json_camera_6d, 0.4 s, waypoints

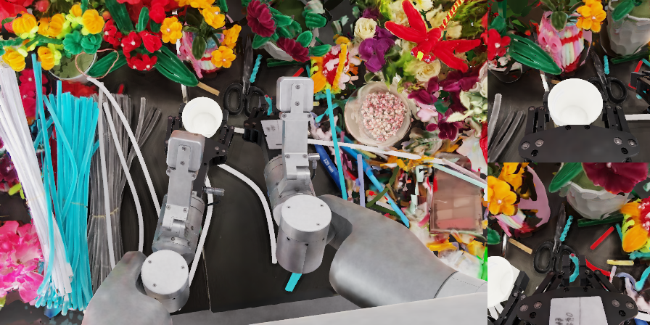R 37 -82 1025, -13 -67 73, 99 -4 14, 11. L -60 -64 1027, 15 -86 49, 99 16 -3, 54. Camera 1035, 0 -20 -98
{"right": {"position": [0.037, -0.082, 1.025], "rotation": [0.066, -0.739, -0.671, 0.989, -0.040, 0.141], "gripper": 0.011}, "left": {"position": [-0.060, -0.064, 1.027], "rotation": [0.047, -0.488, -0.872, 0.987, 0.156, -0.035], "gripper": 0.054}}

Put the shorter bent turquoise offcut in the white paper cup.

{"right": {"position": [-0.009, -0.081, 0.994], "rotation": [-0.223, -0.858, -0.463, 0.914, -0.349, 0.207], "gripper": 0.000}, "left": {"position": [-0.060, -0.064, 1.027], "rotation": [0.046, -0.488, -0.872, 0.987, 0.156, -0.035], "gripper": 0.053}}
